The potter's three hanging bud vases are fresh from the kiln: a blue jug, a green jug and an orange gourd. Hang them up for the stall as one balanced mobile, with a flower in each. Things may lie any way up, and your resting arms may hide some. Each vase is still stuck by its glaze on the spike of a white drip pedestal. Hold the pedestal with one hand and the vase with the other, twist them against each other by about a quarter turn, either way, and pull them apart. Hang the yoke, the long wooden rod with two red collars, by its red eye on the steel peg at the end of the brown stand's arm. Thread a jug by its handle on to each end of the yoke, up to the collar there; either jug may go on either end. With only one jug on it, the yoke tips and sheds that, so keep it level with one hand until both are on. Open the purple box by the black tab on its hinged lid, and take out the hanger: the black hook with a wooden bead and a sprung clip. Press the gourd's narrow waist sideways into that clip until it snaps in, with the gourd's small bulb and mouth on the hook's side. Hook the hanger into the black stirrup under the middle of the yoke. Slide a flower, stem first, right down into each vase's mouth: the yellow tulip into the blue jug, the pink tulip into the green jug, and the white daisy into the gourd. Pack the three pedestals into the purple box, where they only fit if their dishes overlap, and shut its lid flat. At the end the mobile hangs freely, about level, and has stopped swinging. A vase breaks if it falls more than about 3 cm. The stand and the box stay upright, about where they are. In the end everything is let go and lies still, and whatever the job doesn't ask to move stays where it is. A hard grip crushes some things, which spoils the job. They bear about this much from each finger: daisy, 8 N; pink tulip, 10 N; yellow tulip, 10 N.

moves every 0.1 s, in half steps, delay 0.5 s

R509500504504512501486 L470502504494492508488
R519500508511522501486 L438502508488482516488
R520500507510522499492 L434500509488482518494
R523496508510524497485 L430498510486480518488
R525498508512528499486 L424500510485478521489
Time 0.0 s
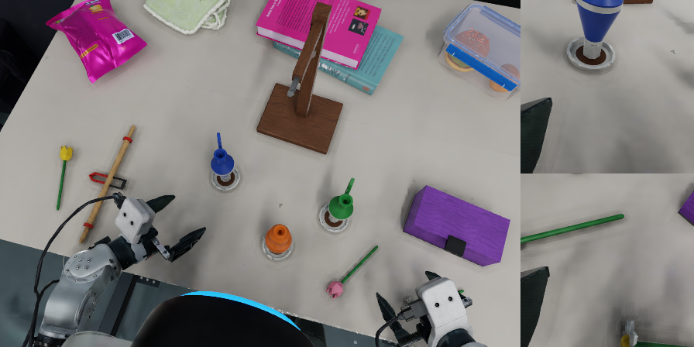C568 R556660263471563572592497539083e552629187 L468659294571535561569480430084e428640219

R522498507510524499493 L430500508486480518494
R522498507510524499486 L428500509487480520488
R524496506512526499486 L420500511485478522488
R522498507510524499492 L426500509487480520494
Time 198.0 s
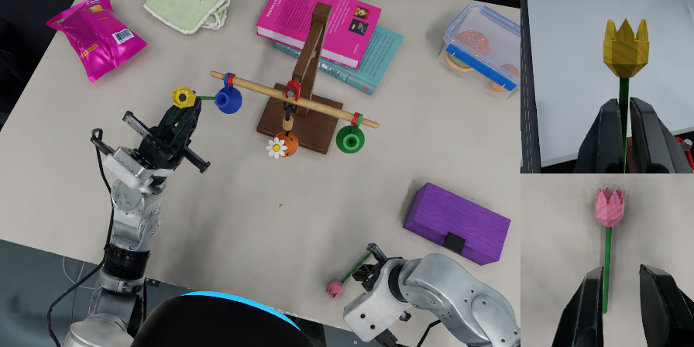C568 R538658263473596512434473570018e572609217 L480595310556429542575521437005e444649252

hold
hold
R500520506502502499500
R496536509504504499500
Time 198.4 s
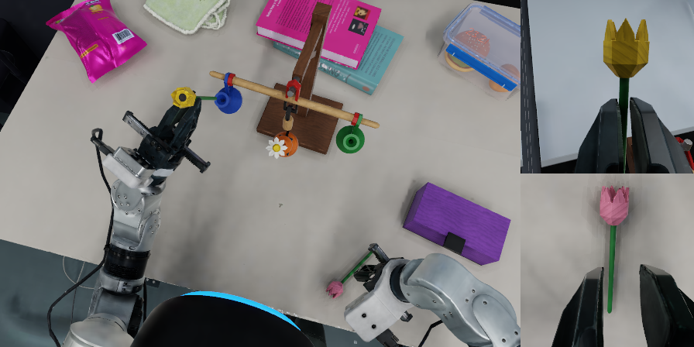C568 R539659263474596511435474572018e572609217 L480595310556429542575521437005e444649252

R500536508
R502534506
R499530504
R497528505
R499520502
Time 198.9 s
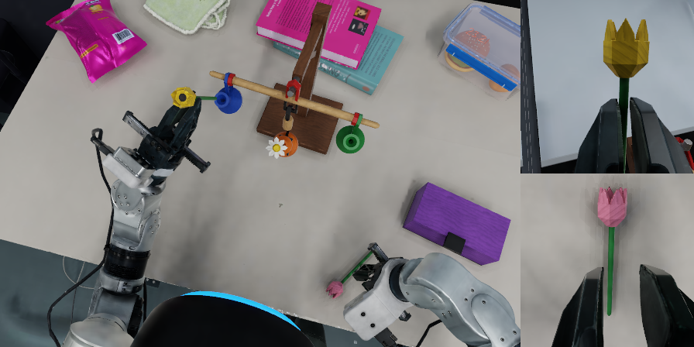C568 R538660264473596511436473572018e572611217 L480595310556429542575521437005e444649252

R497516503
R497514503
R497516503
R497516505
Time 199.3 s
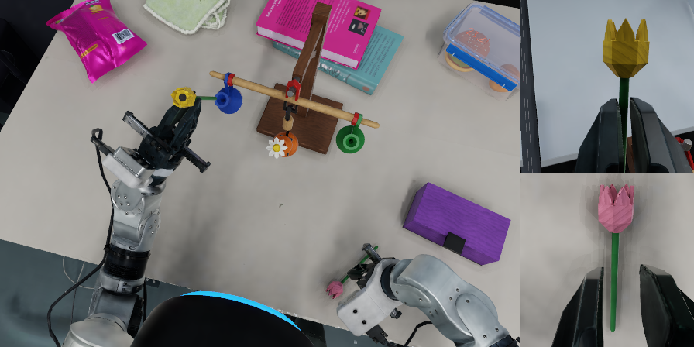C568 R538666265473596512437473573018e571615218 L480595310556429542575521437005e444649252

R497514505
R497510503
R499506502
R499504502501498498488
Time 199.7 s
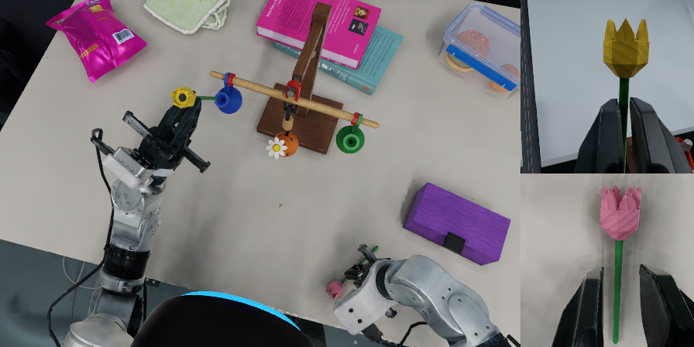C568 R537669265474596512437474573018e571617219 L480595310556429542575521437005e444649252

R498502501501498498488
R498500501502498499495
hold
hold
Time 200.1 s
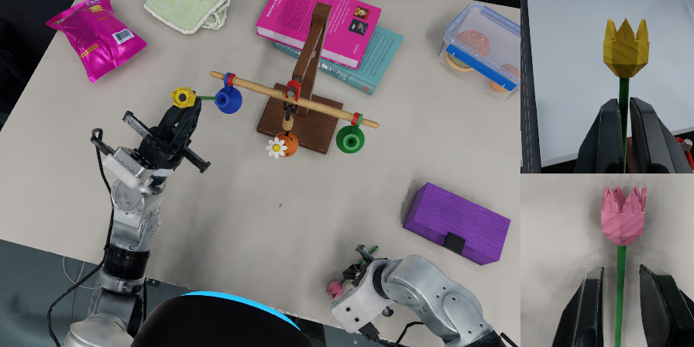C568 R537671265474596512437474573018e570619219 L480595310556429542575521437005e444649252

hold
hold
hold
hold
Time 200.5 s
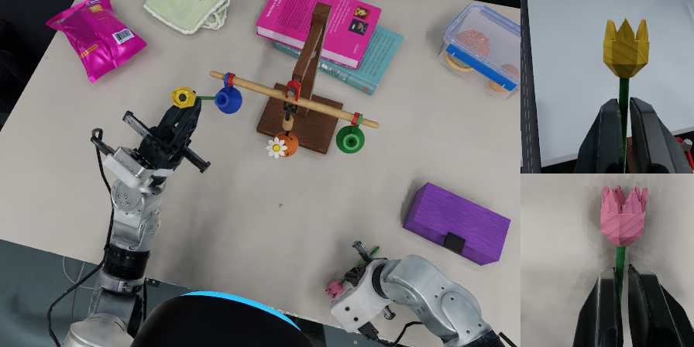C568 R537671266474596512437474573005e570619219 L480595310556429542575521437005e444649252

hold
R498470501
R497442503
R487426507503504510500
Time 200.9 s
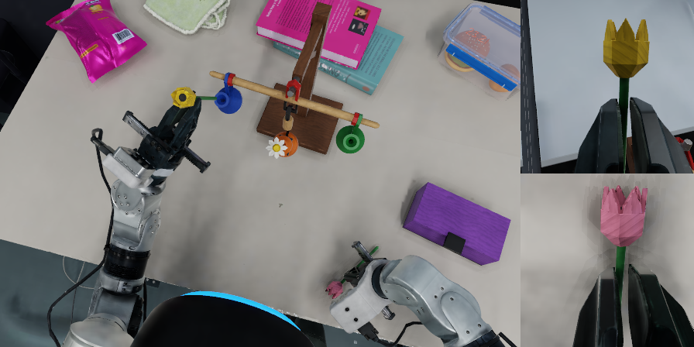C568 R536671266474596513437473573005e570619219 L480595310556429542575521437005e444649252

R482428511505508517500
R473442515509512527500
R466452519511514532500
R461460525514518538500
R463462526515518540500
R463464526515520542500
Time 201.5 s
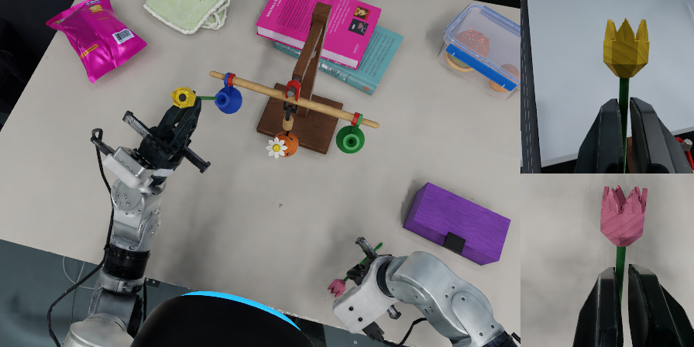C568 R536663266473595514437472573005e571615219 L480595310556429542575521437005e444649252

R464462528515518542500
R466462528515520542500
R470462527515518542500
R474462526516520543500
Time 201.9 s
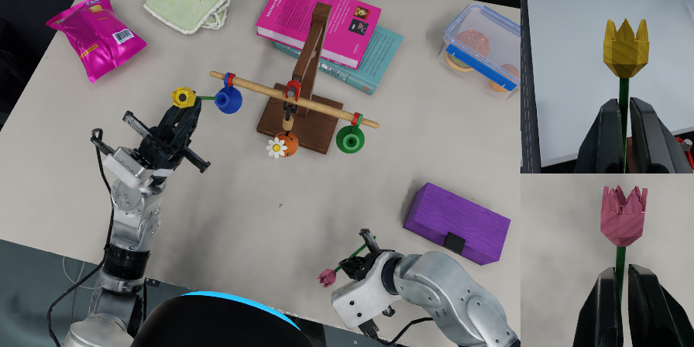C568 R530655269457588522450457575005e572613217 L480595310556429542575521437005e444649252

R476460525518518543500
R481462524515520542500
R485462522515518542500
R491462521515518542500
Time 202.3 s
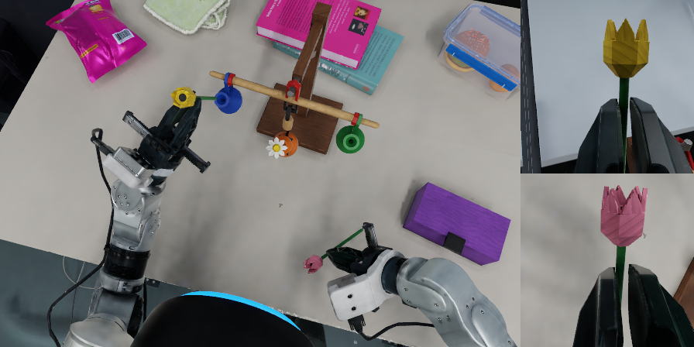C568 R524650273441573535471441575005e571616214 L480595310556429542575521437005e444649252

R495462520515518542500
R499462519515518542500
R502462516515518542500e475540482
R506462515515518542500e472540480
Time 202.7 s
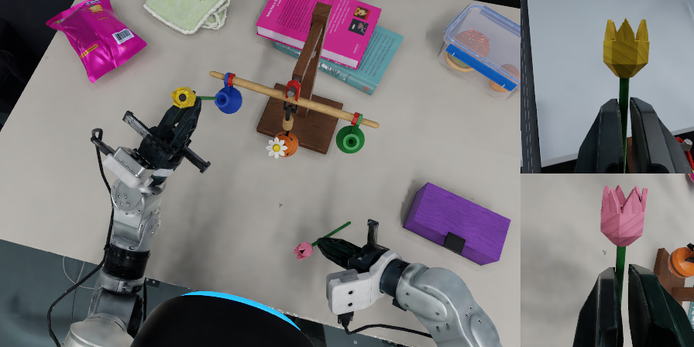C568 R520644276430553548495430572005e569620211 L480595310556429542575521437005e444649252

R510462514515520542500
R516464512515518542500
R517464510515518542500
R521464509515518542500
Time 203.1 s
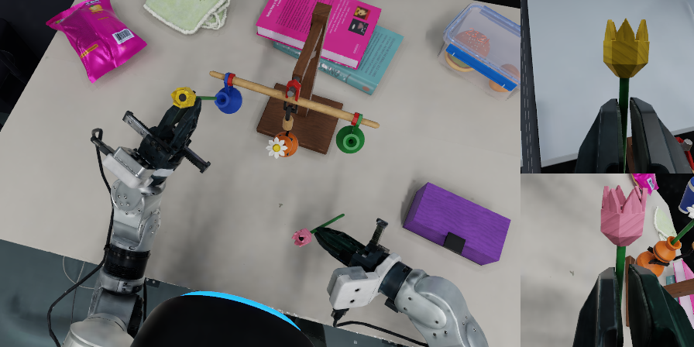C568 R519638279425531559520426564005e566626208 L480595310556429542575521437005e444649252

R522464507513518542500
R527464507513518542500
R531464506515516542500
R532464504516516543500
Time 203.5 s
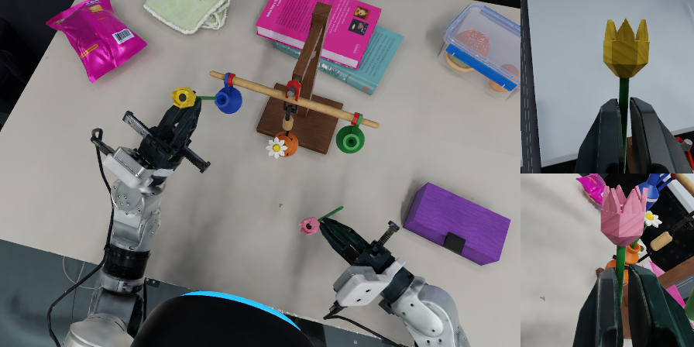C568 R521633282428507569545429554005e561632205 L480595310556429542575521437005e444649252

R534466503514518544500
R534466503514518544500
R534468503513518542500
R523478500510510529500
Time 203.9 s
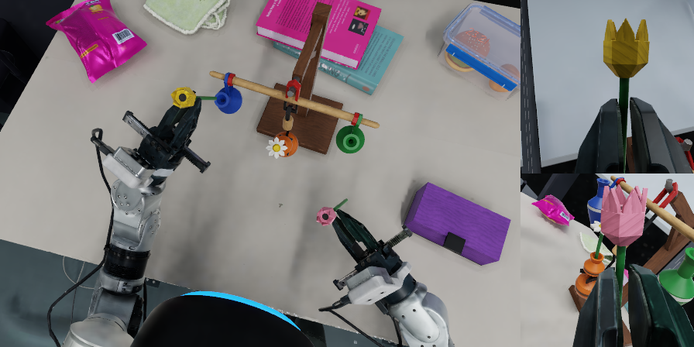C568 R525627284437485576566438542005e556637203 L480595310556429542575521437005e444649252

R510490499505504513500
R501496498
R499496498
R499496498
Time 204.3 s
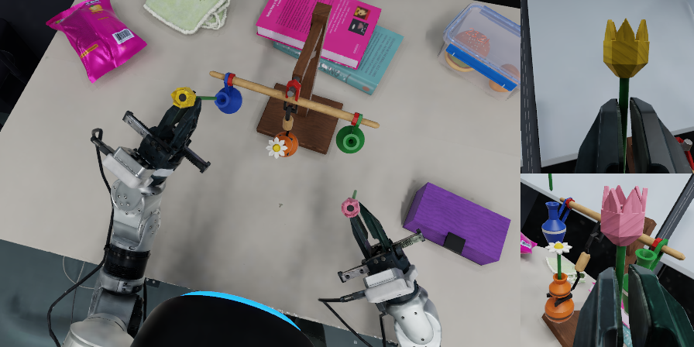C568 R530621285453464580584453529005e552641203 L480595310556429542575521437005e444649252

R498496499
R498496499
hold
hold
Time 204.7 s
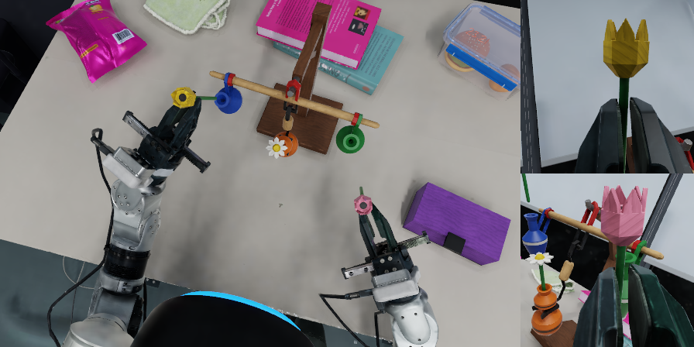C568 R533620285458458581588459524005e550642203 L480595310556429542575521437005e444649252

hold
hold
hold
L501504504498502499500
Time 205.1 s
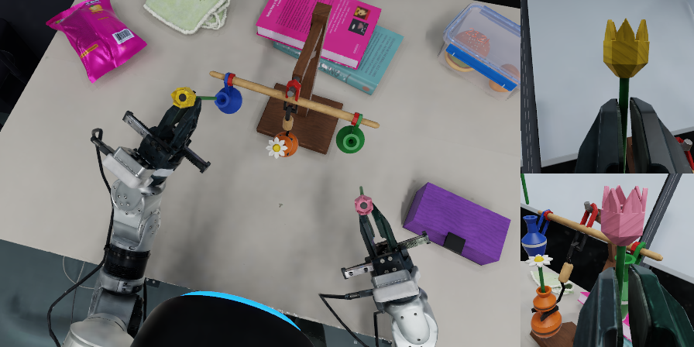C568 R533619285459458581588459524005e550642204 L480595310556429542575521437005e444649252

L503508505495502497500
L504514509493504498500
L504514509493504496500
L503518512495504497500
L505516511497504497500
L505520513
L505522513
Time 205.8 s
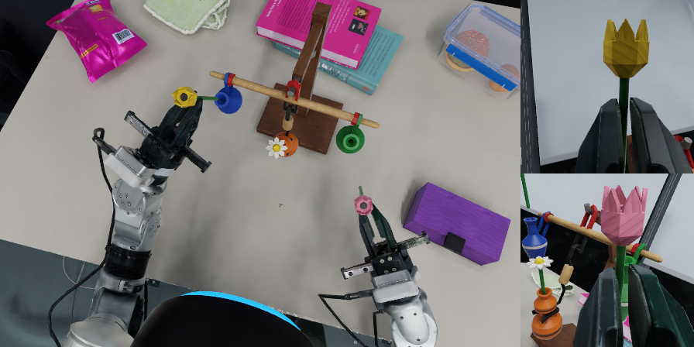C568 R533619285459457580588460524005e550642204 L480595310556429543575520436005e444649252

L506528515
L507532517
L507534519
L507530517
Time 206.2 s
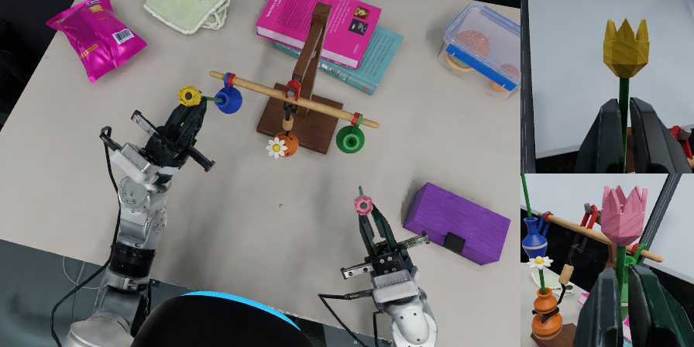C568 R533619285459457580588460524005e550642204 L481598313556429544574517435005e446650252

L506526515
L502516508
L502512506
L502510506
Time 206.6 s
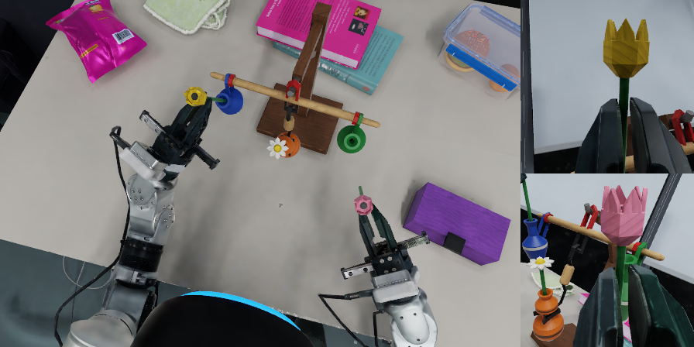C568 R533619285459457580588460524005e550642204 L482603315555429544573516434005e449650254

L503512510
L503514510
L502514508
L502510506
